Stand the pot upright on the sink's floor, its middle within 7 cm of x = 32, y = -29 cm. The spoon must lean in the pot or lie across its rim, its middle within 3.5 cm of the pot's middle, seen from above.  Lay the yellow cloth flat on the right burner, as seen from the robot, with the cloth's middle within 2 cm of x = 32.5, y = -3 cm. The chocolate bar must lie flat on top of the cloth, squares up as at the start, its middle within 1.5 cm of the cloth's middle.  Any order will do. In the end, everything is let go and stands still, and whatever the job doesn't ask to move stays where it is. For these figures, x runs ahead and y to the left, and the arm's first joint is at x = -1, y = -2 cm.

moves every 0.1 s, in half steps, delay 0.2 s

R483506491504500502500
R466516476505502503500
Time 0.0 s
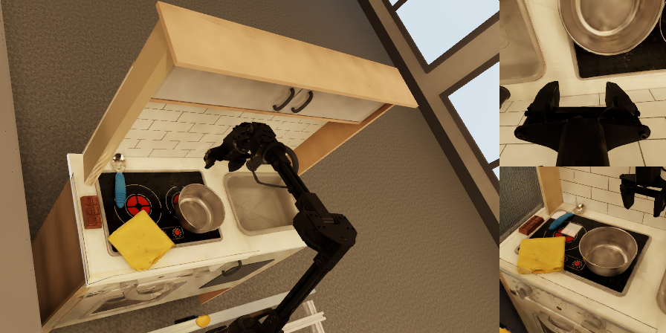C542 R597672395504599513403507477056

R447522466509502505500
R433520461512500506500
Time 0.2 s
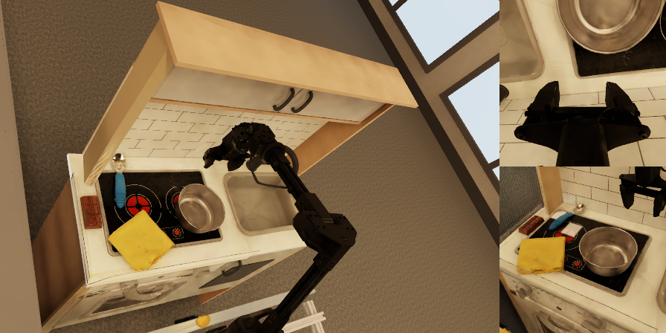C542 R595673394504599515403507477056

R438518460511498504500
R438520460511496504500
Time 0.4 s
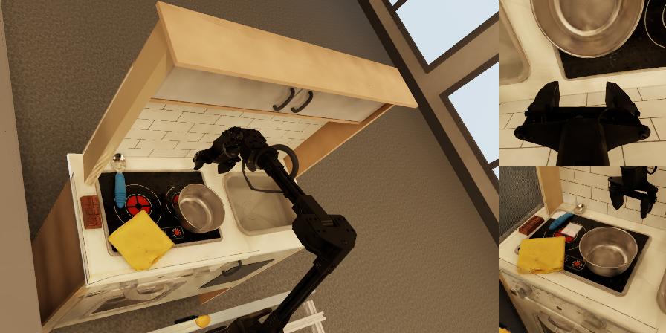C542 R588675391500598521402505479056

R438520460511498504500
R436520459512498503500
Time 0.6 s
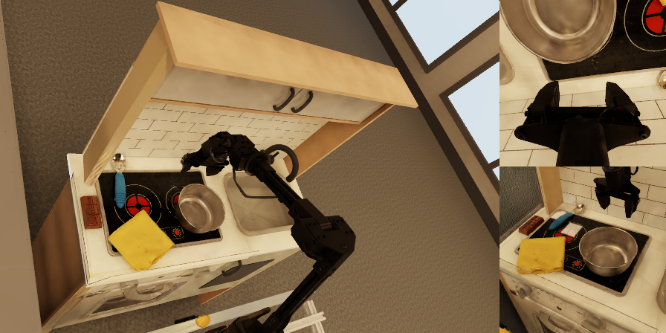C542 R583676389499597525402504479056

R459514471507498502500
R458516470507496502500
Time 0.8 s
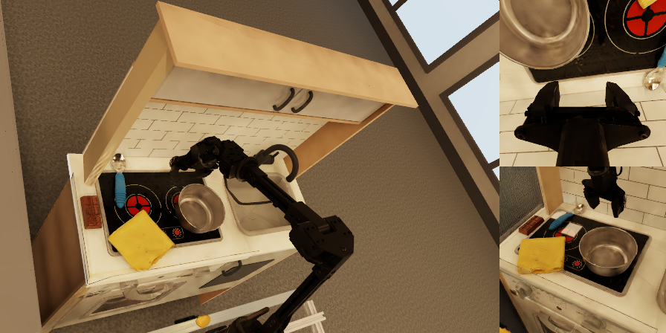C542 R577678386497595530402503480056

R449520469511500504500
R442526462511500504500
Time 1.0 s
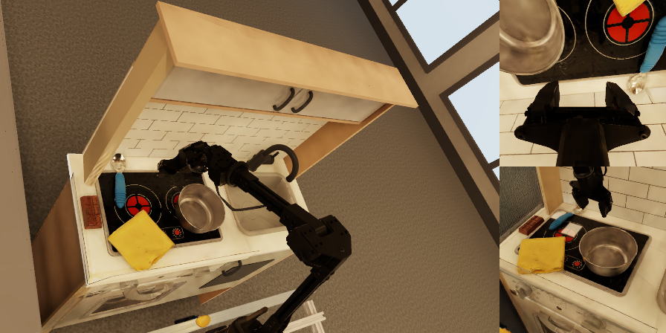C542 R572679383496594533402503479056

R458522467506496501500
R465520472506494501488
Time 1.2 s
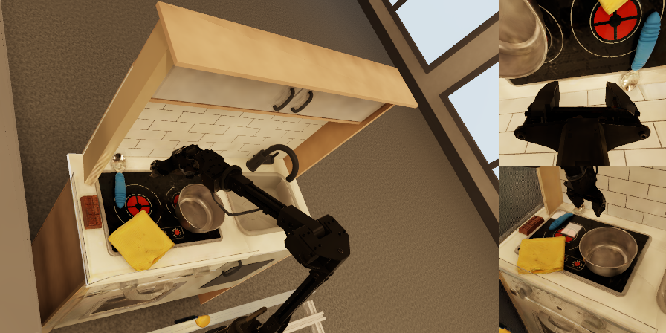C542 R565680381493591540402501481056

R466524473507500502488
R465526472506498501493
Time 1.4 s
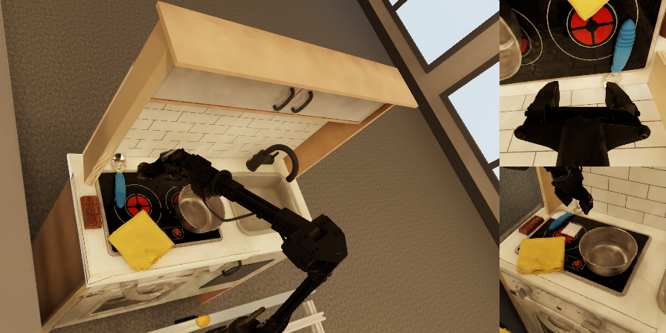C542 R561680379491590543402500479051

R469524474503498500500
R475520479502498499500
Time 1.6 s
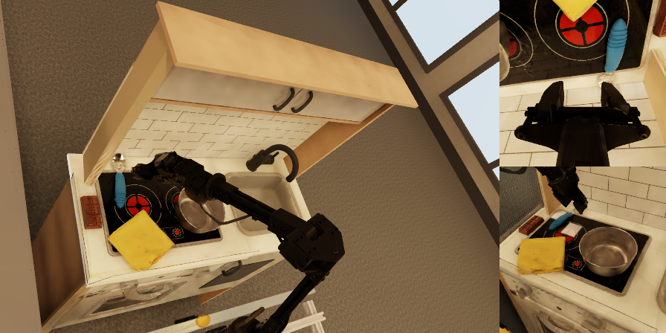C542 R559681378491589545402500480045

R490516485
R493514488500500500494
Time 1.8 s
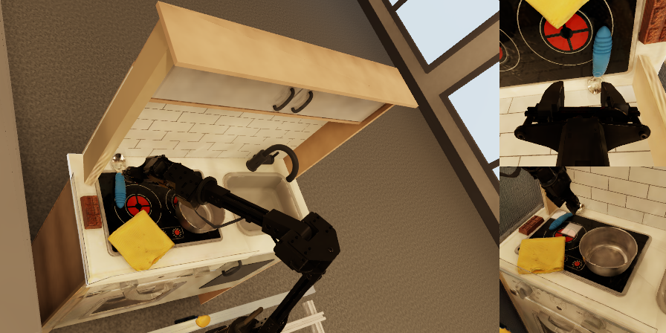C542 R555683376490588547402500480045

R492514491500502500494
R490514488502500499500
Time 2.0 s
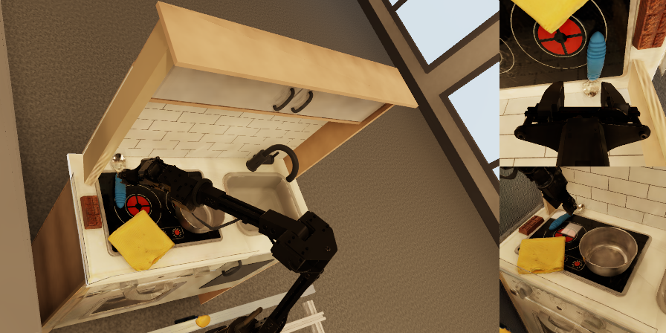C542 R553683375489587548402499479042

R492516486
R490514488502500499500
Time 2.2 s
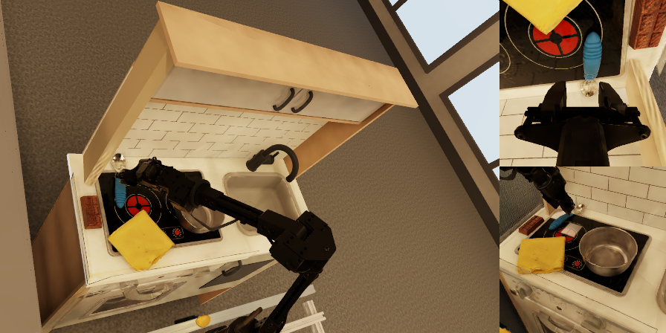C542 R552684375489587548402499479040

R491514489
R495512491
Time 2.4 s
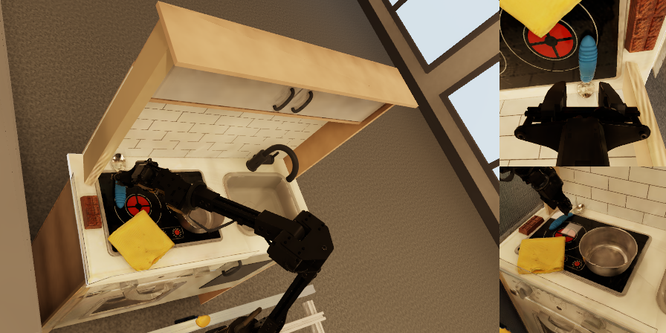C542 R551685374489586549402500479040

R501510494
R503508495
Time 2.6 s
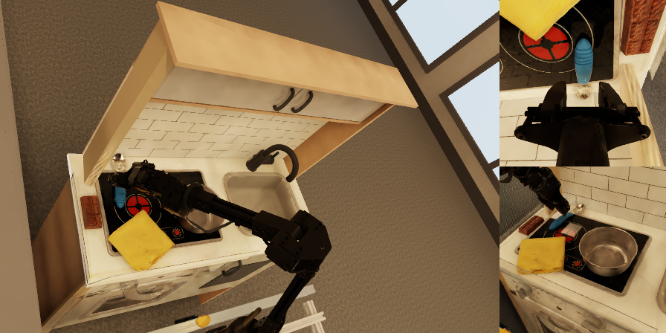C542 R550686373489586549402500479040

R503508495
R505508496
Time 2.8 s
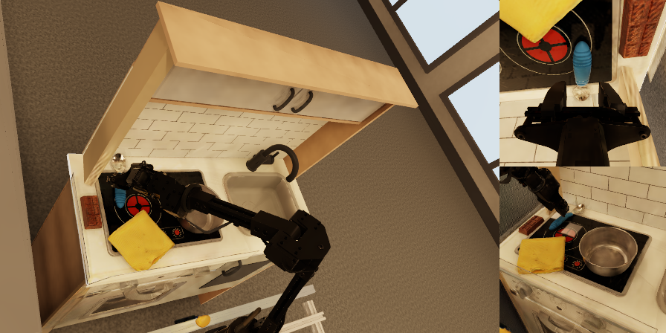C542 R550686373489586549402500479040

R506508498
R504506499
R502504499
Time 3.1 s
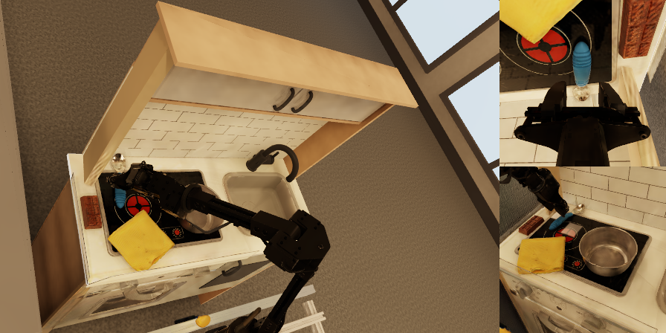C542 R550686373489586549402500479040

hold
hold
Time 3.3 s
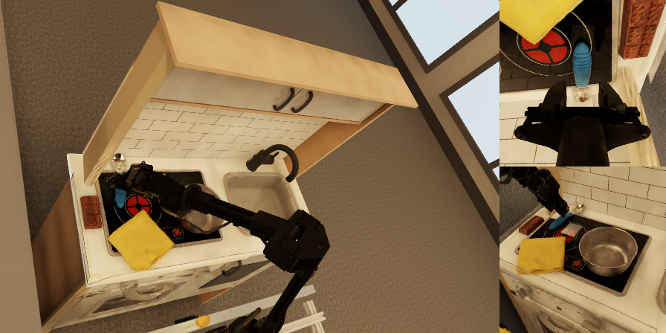C542 R550686373490586549402500479040

hold
hold
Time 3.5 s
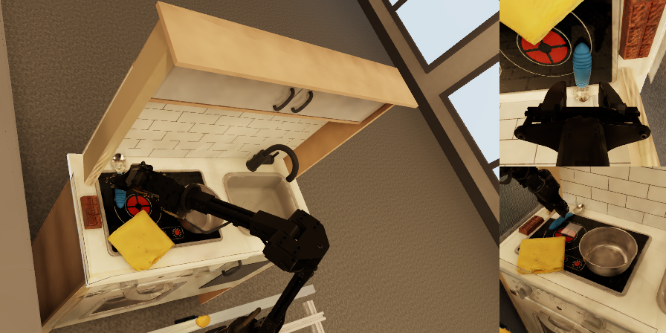C542 R550686373490586549402500479040

R499512508
R498528517
R499538521500498500500
R498538522
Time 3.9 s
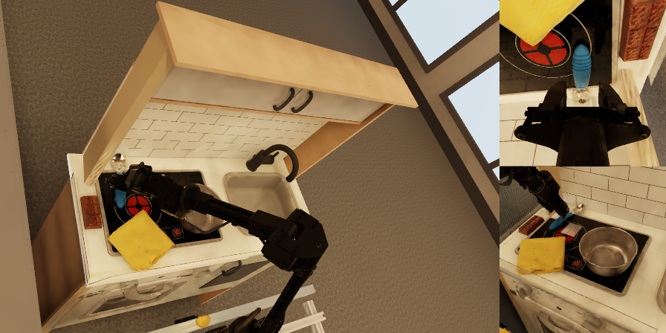C542 R550688373490587549402500478040

R503522516500500500461
R505506509500502500461
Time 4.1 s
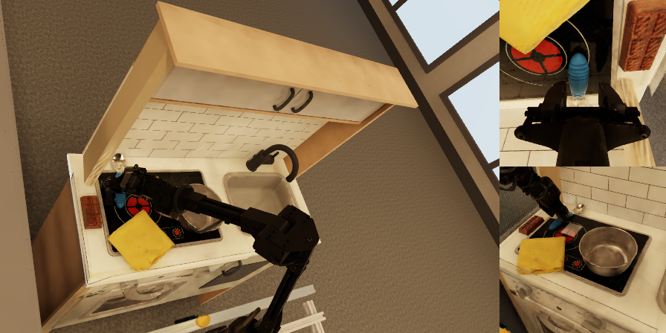C542 R548693374489587549403501476040

R502498506501502502477
R499496506501500502479
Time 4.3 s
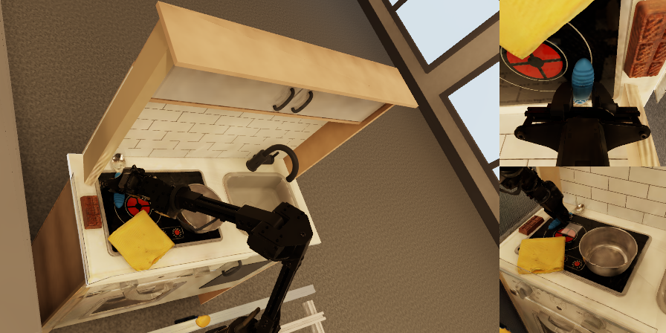C542 R549694375489587548403501476023

R501496504500500500479
R502496506500500500479
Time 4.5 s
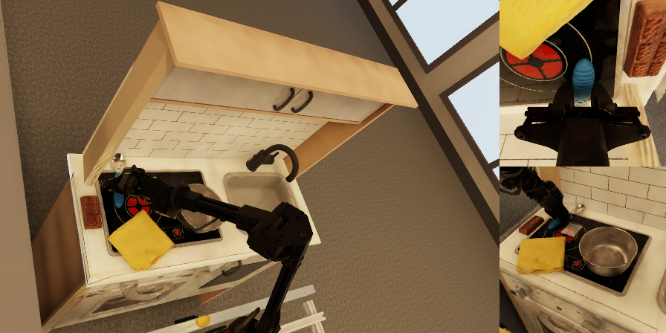C542 R549694375489587548403501477022

R505486496
R509474485
R511458478
R510438477
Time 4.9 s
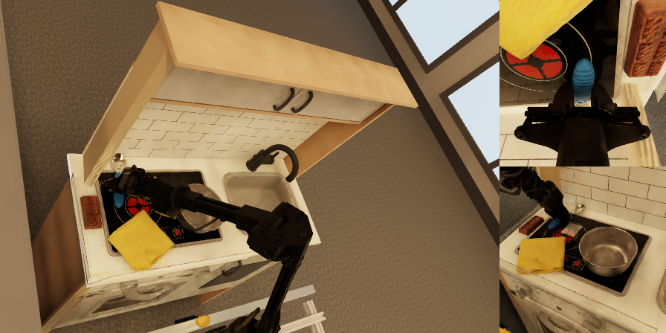C542 R549693375488586549403500477022

R505444483
R501454492
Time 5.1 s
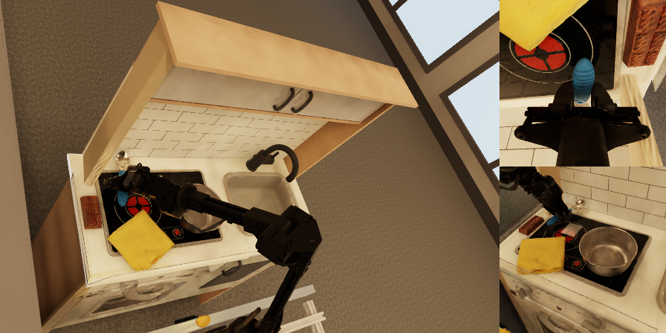C542 R550689374488586549402500478022

R501478492
R499490493
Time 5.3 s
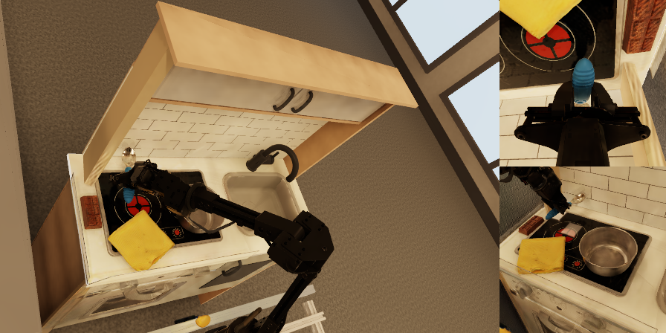C542 R551684373489586549402499479022

R499498493
R499498493
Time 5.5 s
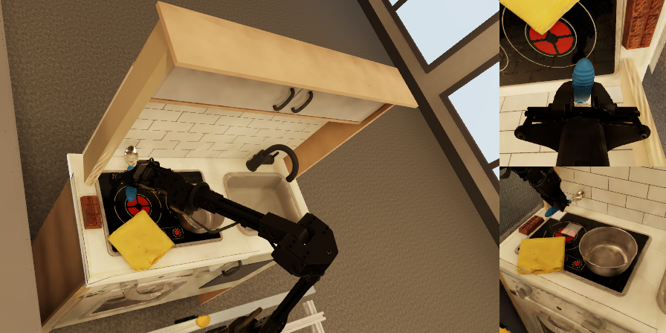C542 R551682373489586550402499479022

R499498493
R499498493
R499498496
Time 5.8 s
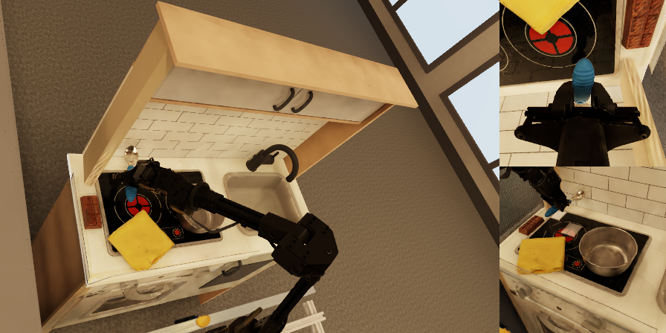C542 R551682373489586549402499479022

hold
hold
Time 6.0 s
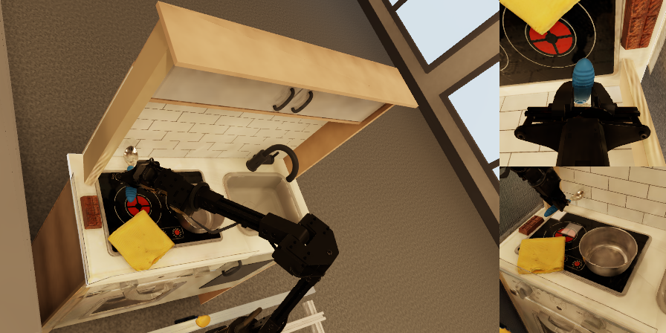C542 R551682373489586549402500478022

hold
R517484496494504499490
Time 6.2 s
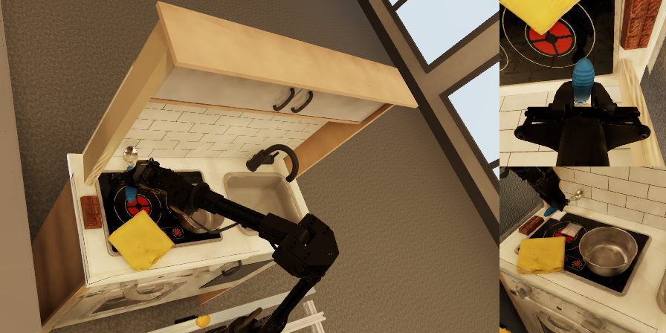C542 R551682373489586549402500478022

R537468491489510499490
R567448490482516499490
R589438490475520497490
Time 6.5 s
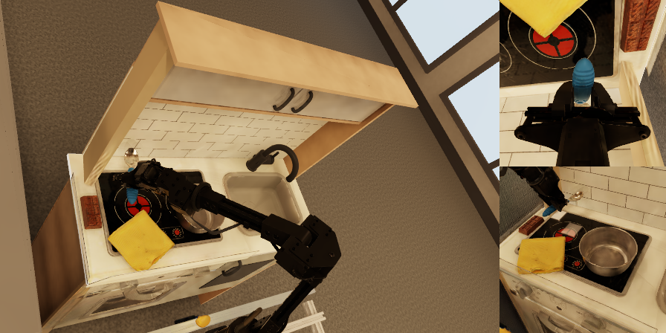C542 R552680371490588546402500478022

R593454497479524499490
R586476498483522501490
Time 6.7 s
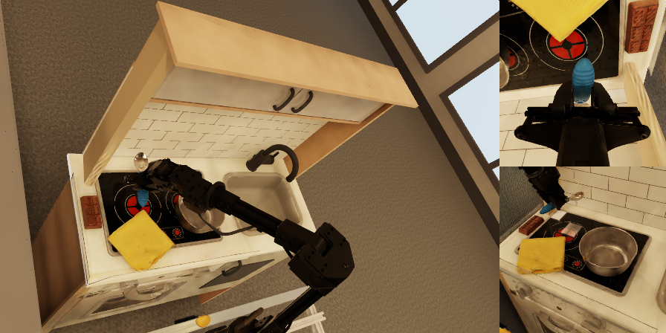C542 R558675368493592539402500482022

R582490493483518501490
R557496498490514500490
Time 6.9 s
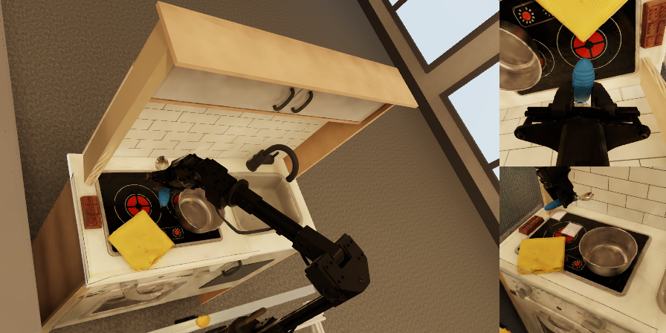C542 R567671368496595532401499489022

R556508496490514500490
R567522490483514501490
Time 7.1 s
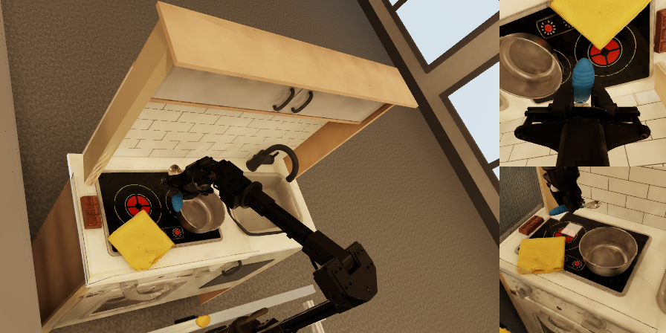C542 R574670367497596527400499494022

R577528487479518499490
R557518495487516500490
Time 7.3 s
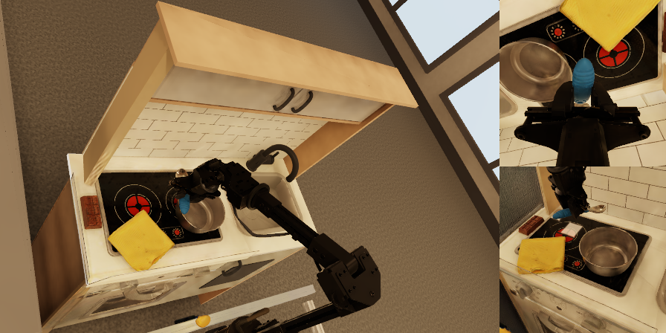C542 R578671366497597523400498496022

R546532494490512500490
R547548491487512500490
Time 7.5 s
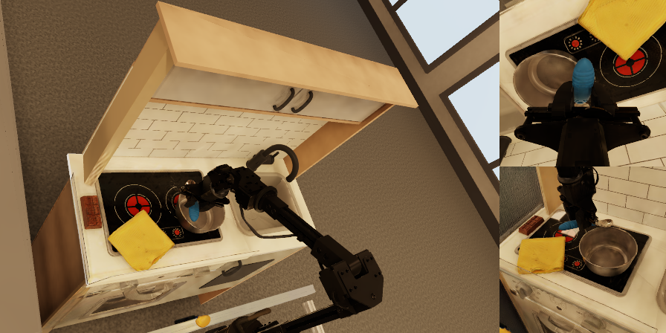C542 R585674365499599516400498501022

R543546493490512500490
R529544497494508499490
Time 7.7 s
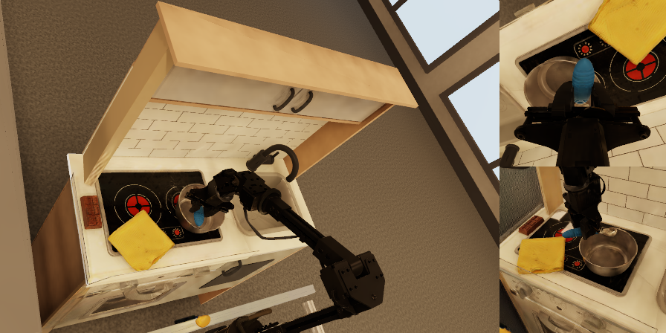C542 R589676363499599513400498504022

R516548500
R507532499497502500514
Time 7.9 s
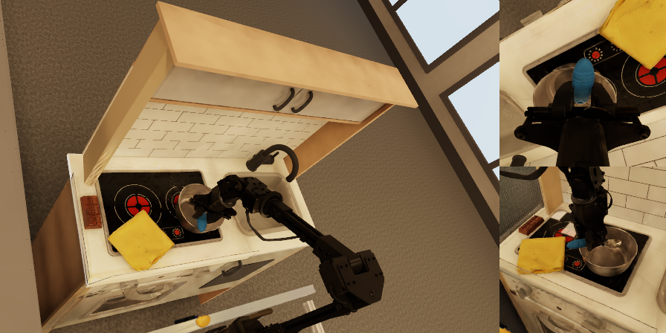C542 R592680363499599511400498507022

R506516498496502498512
R504506502500502500509
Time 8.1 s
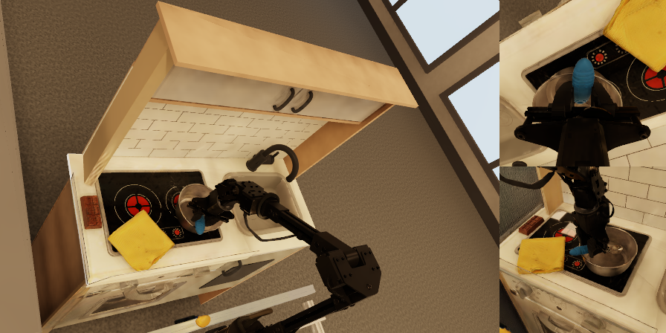C542 R593684363499599510400498508023

R503504500
R506504501
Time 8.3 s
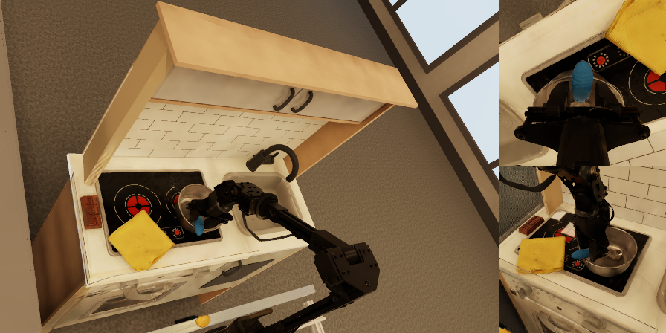C542 R593684363499600509400498508032

R504504502
R501488502
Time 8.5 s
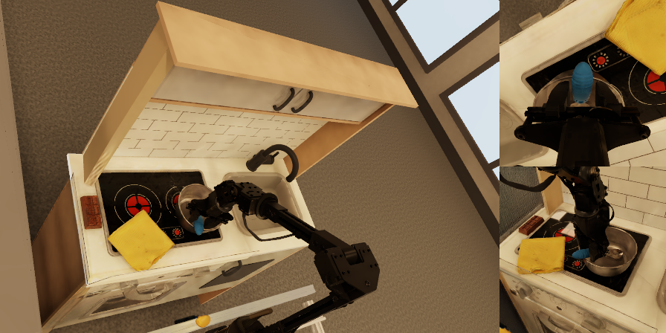C542 R593684363499600509400498508032

R497470500497498497500
R479472512495490491500
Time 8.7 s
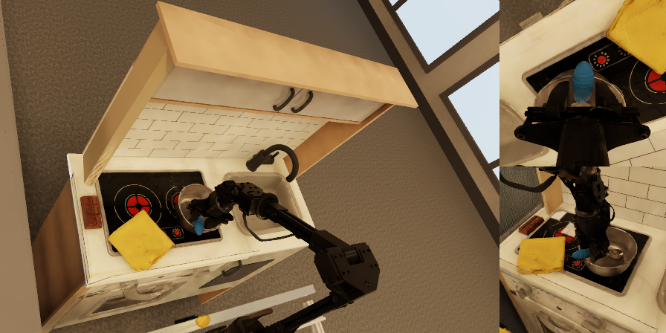C542 R593685363499600509400498508032

R462478526496482485500
R467486519500484490500
